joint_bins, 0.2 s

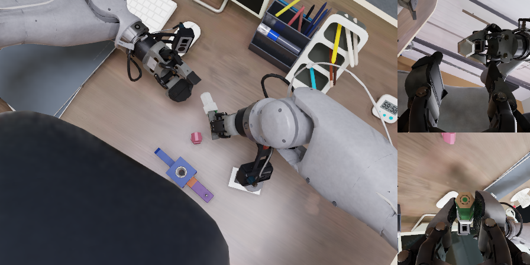R joints 30 -66 -41 -102 -136 -2 -36, 344 6 206, -12 46 -88, -69 60 41, 21. L joints 19 -46 13 -66 -87 -14 -72, 383 99 202, -15 -98 -10, 40 -15 90, 50. Camera 194 -44 967, 15 9 -98, 54 -84 0

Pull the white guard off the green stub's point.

128 128 128 128 128 128 128 0 131 121 128 125 125 128 137 107
